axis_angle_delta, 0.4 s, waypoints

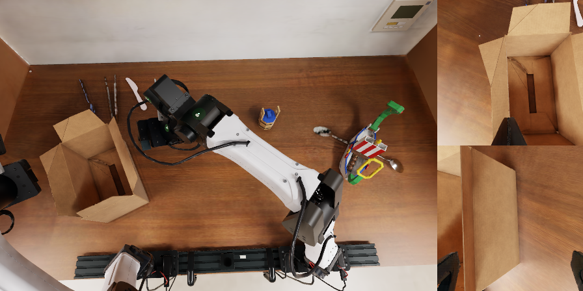R 317 183 229, 16 58 -80, 35 -79 -51, 85. L 200 418 325, 53 22 -82, 39 -92 0, 0. Camera 67 31 793, 36 -2 -93, -3 -100 0

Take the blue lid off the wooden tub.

right position: 6.0 -16.0 -0.5; rotation: -0.68 -0.73 0.09 28.3; gripper: 8.5
left position: 0.0 0.0 0.0; rotation: -0.52 -0.47 0.72 0.1
